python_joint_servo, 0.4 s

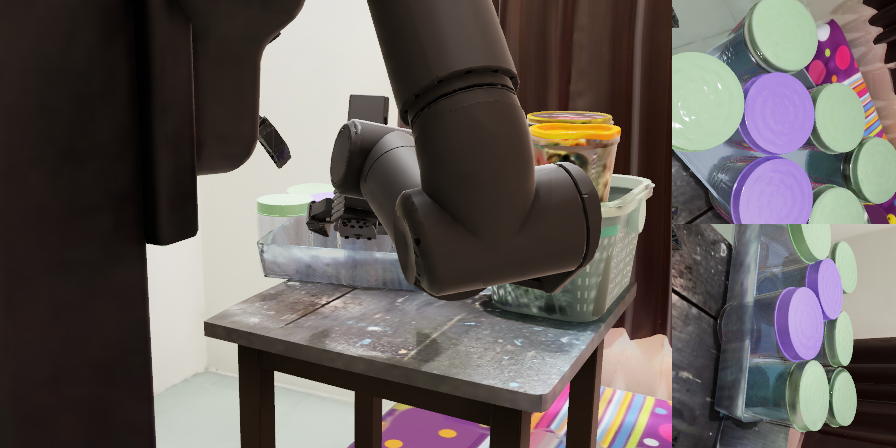R joints 20 -27 33 -136 -20 35 -22, 362 -14 128, 79 40 -45, 43 -90 -4, 108. L joints -17 39 -2 -126 89 89 45, 452 223 191, 59 -19 -78, -40 -91 -8, 108. Camera -621 -570 405, 82 52 -23, 53 -85 0
right.servo_j([0.341, -0.477, 0.580, -2.379, -0.355, 0.614, -0.392])
right.gripper.move(0.108)
left.servo_j([-0.290, 0.677, -0.036, -2.197, 1.556, 1.555, 0.793])
left.gripper.move(0.108)

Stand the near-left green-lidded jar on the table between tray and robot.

right.servo_j([0.265, -0.421, 0.705, -2.224, -0.268, 0.515, -0.348])
left.servo_j([-0.568, 0.753, -0.306, -1.935, 1.768, 1.561, 0.917])
